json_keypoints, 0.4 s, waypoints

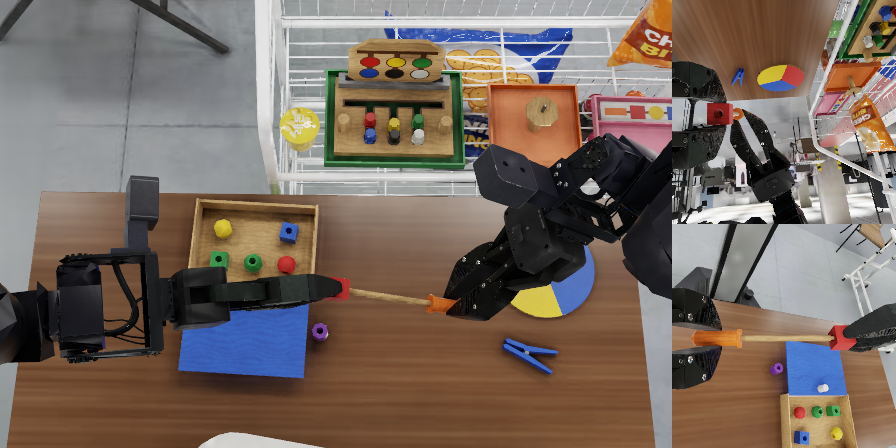R 332 -149 194, -33 57 -76, 93 7 -35, 16. L 339 -7 245, 14 -93 -35, -8 -36 93, 22. Camera 148 -12 1070, 31 0 -95, -2 -100 0
{"right": {"points": [371.2, -216.8, 285.0, 315.3, -150.2, 200.4, 348.8, -147.7, 187.9]}, "left": {"points": [322.2, 104.3, 287.6, 337.3, -14.4, 264.6, 340.5, 0.8, 226.1]}}

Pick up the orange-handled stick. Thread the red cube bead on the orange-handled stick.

{"right": {"points": [371.7, -216.8, 284.9, 323.1, -149.7, 197.5, 341.8, -148.3, 190.5]}, "left": {"points": [319.1, 62.3, 271.2, 334.9, -52.4, 238.0, 336.5, -45.1, 219.5]}}
